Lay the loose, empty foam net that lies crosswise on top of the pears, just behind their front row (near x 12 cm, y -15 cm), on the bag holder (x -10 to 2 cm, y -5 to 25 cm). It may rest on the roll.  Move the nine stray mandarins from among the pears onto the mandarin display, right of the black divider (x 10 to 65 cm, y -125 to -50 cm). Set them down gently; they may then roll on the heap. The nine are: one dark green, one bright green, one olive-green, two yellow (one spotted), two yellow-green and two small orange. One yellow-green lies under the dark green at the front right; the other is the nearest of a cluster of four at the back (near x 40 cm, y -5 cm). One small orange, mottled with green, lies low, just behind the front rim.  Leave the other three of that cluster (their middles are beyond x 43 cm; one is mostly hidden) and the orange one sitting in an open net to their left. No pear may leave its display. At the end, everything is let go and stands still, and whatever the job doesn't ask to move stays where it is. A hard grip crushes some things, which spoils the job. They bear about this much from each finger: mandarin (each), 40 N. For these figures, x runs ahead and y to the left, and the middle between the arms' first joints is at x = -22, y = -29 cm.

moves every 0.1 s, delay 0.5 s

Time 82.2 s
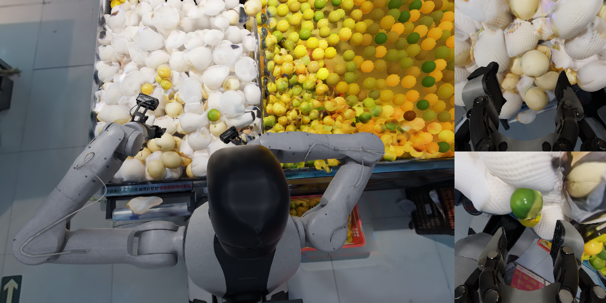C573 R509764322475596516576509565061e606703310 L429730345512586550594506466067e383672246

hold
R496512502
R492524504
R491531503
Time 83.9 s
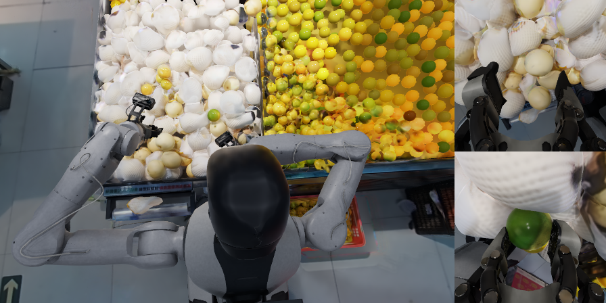C573 R505779323475596514576510565053e601708313 L427730345512586550594506467067e382674245

R505482501
R501493501
hold
hold
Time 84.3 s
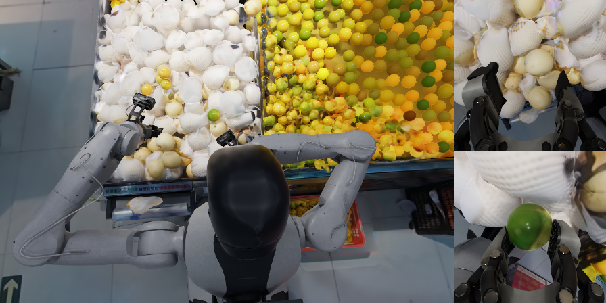C573 R507773322476596514576510564053e603705312 L427730345512586550594506467067e382674245

hold
hold
hold
hold
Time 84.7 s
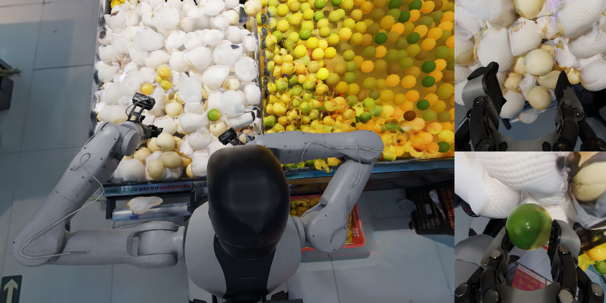C573 R508767321476596515576510564053e605700311 L427730345512586550594506467067e382674245

R503490500
R507481500
R517467505
R526460508
R542463519503502500490
R555471525503503499490e537484459
R564482528502504498490e537492456
R567489529501505498490
R568494527501505499490
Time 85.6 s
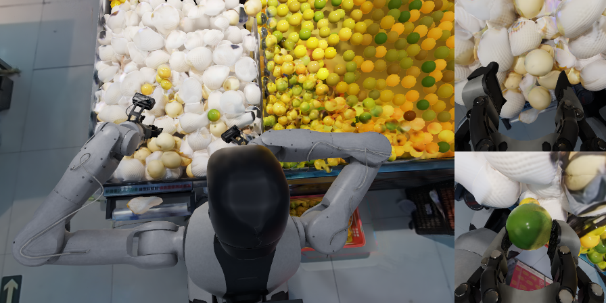C573 R513758321476596513576510565053e609696307 L427730345512586550594506467067e382674245

R568495524501505499490
R569495521501505499490
R569494518501504499490e517510465
R569494515501504499490e514509467
